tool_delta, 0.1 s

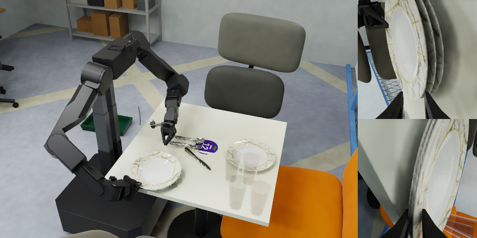R -186 1197 1201, 54 47 70, 29 -89 37, 14. L -69 1133 1443, -21 52 -83, 17 85 49, 22. Camera 1221, 0 56 83, 100 0 0

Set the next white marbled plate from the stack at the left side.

R500500500500500500486 L507506515500502500500
